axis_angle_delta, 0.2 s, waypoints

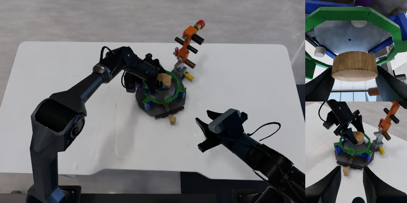R 223 -132 229, 68 50 -53, 60 -80 0, 31. L 408 -17 108, 11 -60 -79, 99 15 2, 59. Camera 2 1 852, 40 2 -92, 2 -100 -1

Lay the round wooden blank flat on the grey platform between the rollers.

right position: 0.0 0.0 -0.1; rotation: -0.15 0.71 -0.69 0.4
left position: -0.2 0.2 -1.9; rotation: 0.33 0.94 0.07 1.2; gripper: 1.9
